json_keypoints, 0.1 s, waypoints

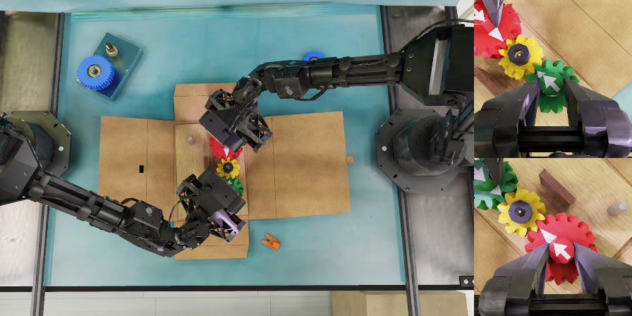R 19 -11 63, -36 33 -88, 68 74 0, 24. L -101 -11 69, 48 -45 -75, -68 -74 0, 24. Camera -160 -29 823, 18 0 -98, 0 -100 0
{"right": {"points": [61.5, -50.6, 168.3, 4.0, -27.4, 63.3, 33.6, 4.7, 63.3]}, "left": {"points": [-158.6, 42.0, 159.6, -115.5, -27.5, 69.1, -85.9, 4.6, 69.0]}}

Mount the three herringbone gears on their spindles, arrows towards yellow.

{"right": {"points": [60.5, -50.0, 154.1, 11.1, -19.4, 48.7, 24.7, -4.7, 48.5]}, "left": {"points": [-159.6, 40.9, 142.9, -107.5, -17.1, 51.2, -94.1, -2.3, 51.6]}}
